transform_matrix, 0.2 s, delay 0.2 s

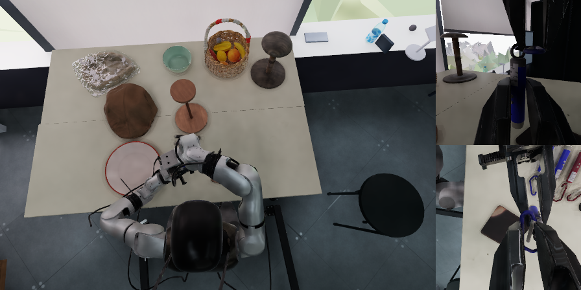R 250 41 195, -5 8 -100, 95 30 -2, 12. L 261 40 153, 44 -86 26, -89 -46 -1, 12. Camera 62 -43 989, 30 -1 -95, -1 -100 1
right matrix: -0.296 0.954 -0.045 0.250 0.951 0.299 0.084 0.041 0.093 -0.018 -0.995 0.195; gripper: 0.012
left matrix: -0.126 -0.889 0.440 0.261 0.230 -0.457 -0.859 0.040 0.965 -0.007 0.262 0.153; gripper: 0.012

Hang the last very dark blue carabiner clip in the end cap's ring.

right matrix: -0.304 0.952 -0.045 0.247 0.949 0.306 0.076 0.044 0.086 -0.020 -0.996 0.193; gripper: 0.000
left matrix: -0.125 -0.890 0.440 0.261 0.231 -0.457 -0.859 0.040 0.965 -0.005 0.262 0.153; gripper: 0.000
